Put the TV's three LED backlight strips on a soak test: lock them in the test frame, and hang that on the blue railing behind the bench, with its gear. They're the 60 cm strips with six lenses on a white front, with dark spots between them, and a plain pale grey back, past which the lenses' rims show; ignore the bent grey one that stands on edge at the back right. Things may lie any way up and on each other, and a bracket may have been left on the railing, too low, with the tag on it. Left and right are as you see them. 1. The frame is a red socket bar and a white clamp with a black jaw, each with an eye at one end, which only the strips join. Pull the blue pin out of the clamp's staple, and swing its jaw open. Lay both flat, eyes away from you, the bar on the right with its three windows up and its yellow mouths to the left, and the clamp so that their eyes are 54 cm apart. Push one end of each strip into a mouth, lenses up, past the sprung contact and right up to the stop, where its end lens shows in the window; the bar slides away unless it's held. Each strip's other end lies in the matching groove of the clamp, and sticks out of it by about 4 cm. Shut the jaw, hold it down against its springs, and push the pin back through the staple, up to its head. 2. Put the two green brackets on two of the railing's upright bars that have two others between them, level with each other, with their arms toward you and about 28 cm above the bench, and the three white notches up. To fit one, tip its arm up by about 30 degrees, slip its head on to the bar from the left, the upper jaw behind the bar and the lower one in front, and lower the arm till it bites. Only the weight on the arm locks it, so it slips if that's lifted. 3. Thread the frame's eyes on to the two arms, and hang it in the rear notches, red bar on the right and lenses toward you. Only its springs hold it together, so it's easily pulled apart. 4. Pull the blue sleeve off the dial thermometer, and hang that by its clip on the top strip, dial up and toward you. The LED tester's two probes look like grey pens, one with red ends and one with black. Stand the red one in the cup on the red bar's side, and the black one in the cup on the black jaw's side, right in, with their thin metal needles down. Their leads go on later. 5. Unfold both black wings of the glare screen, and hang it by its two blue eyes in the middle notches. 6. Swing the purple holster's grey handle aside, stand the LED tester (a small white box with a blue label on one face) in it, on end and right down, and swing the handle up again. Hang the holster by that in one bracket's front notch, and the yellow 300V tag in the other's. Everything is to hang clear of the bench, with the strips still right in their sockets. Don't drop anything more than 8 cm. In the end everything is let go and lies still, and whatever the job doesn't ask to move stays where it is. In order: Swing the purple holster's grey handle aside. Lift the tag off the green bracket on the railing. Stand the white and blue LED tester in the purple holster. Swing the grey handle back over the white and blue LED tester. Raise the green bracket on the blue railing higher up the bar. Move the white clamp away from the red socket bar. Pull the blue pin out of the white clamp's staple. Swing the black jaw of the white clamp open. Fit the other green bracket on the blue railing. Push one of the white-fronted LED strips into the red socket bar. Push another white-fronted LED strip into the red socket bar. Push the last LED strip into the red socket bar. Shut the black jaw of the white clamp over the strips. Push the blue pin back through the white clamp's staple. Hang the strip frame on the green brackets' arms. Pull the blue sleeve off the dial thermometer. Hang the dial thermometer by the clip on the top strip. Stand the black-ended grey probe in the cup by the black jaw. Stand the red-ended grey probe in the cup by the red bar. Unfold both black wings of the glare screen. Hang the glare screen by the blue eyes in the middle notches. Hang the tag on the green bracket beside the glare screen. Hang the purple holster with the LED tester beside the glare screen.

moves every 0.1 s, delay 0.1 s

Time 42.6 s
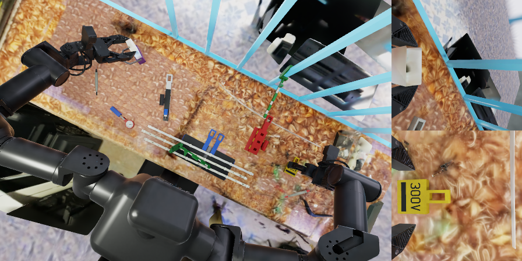C591 R623744193496599489589499455081e585625160 L426720337573558536545499411059e351637246

L499504500
L499503500
L499503499
L500504499
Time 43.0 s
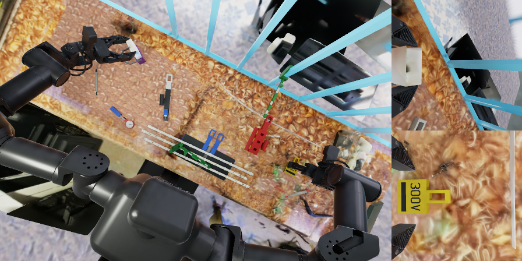C591 R623744193496599489589499455081e585625160 L426720337573558536545499411059e351638246

L500505499
L500504499
L499504500
L499504500
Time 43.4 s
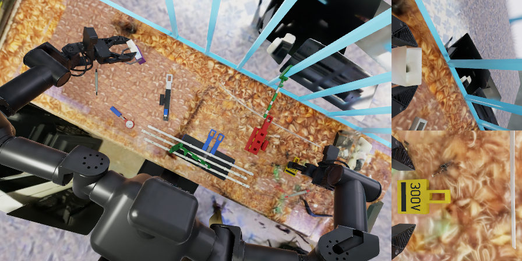C591 R623744193496599489589499455081e585625160 L426722337573558536545499411059e351638246

L499504499
L500504499
L500504500
L500504500
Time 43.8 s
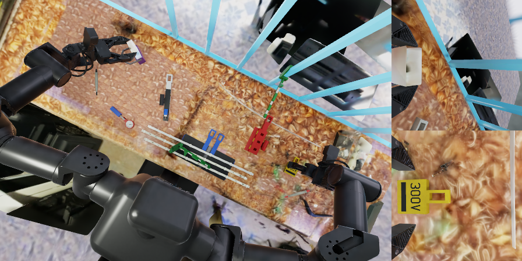C591 R623744193496599489589499455081e585625160 L426723337573558536545499411059e352639247

L499503499
L499504499
L499504499
L499504499
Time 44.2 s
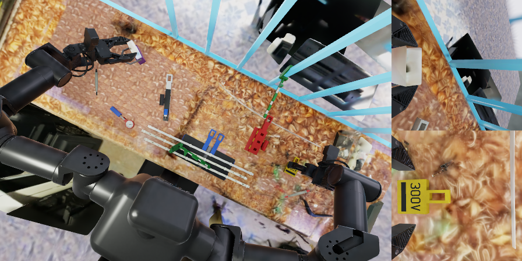C591 R623744193496599489589499455081e585625160 L426724337573558536545499411059e352639247

L500504500
L500504500
L500504499
L499504499
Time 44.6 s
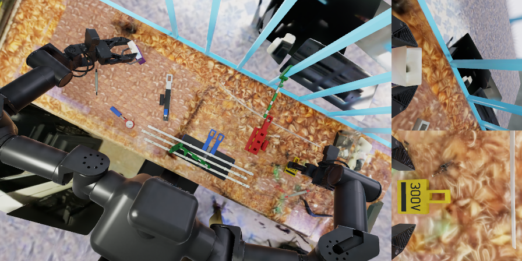C591 R623744193496599489589499455081e585625160 L426725337573558536545499411059e352640247

L499504499
L499504500
L500504500
L500504499
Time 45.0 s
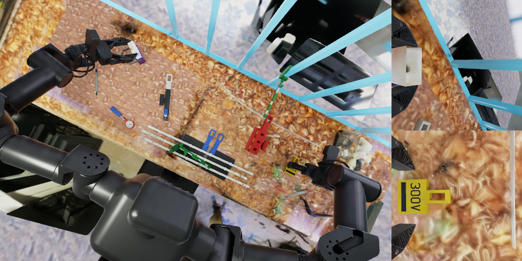C591 R623744193496599489589499455081e585625160 L426726337573558536545499411059e352640247

L499504499
L499503499
L499503499
L500504499
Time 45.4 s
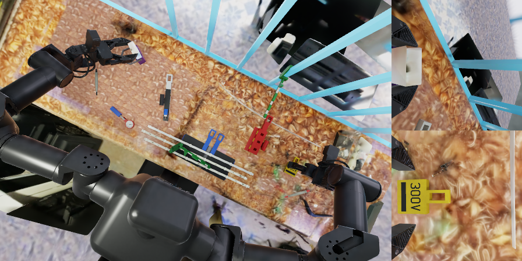C591 R623744193496599489589499455081e585625160 L426726337573558536545499411059e352641248

L500505499
L500504499
L499504500
L499504500
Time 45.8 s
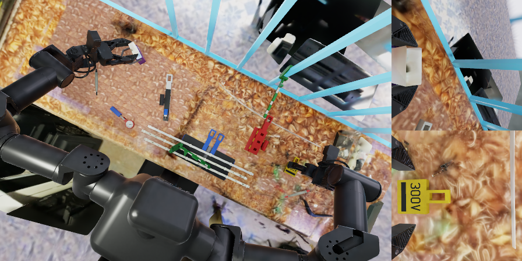C591 R623744193496599489589499455081e585625160 L426727337573558536545499411059e352641248

L500504499
L500503499
L499503499
L499504499
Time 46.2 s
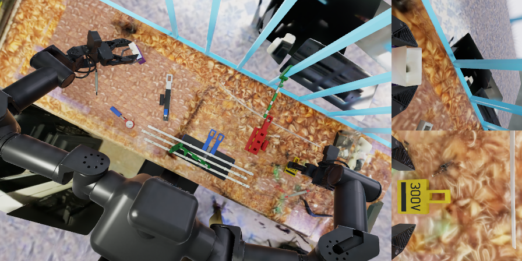C591 R623744193496599489589499455081e585625160 L426728337573558536545499411059e352642248

L499505499
L500504500
L500504500
L500504499
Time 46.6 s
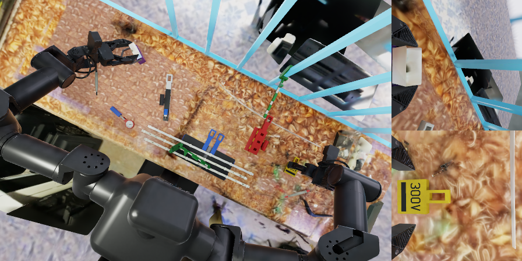C591 R623744193496599489589499455081e585625160 L426729337573558536545499411059e352642249

L499504499
L499504499
L499504499
L500504499
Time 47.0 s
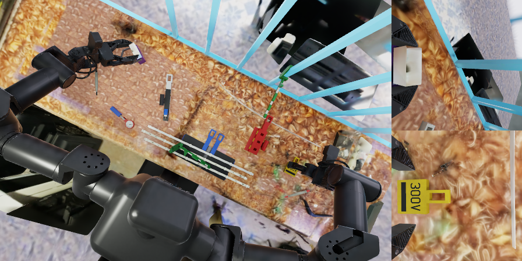C591 R623744193496599489589499455081e585625160 L426730337573558536545499411059e353643249

L500504499
L500504499
L499504500
L499504500
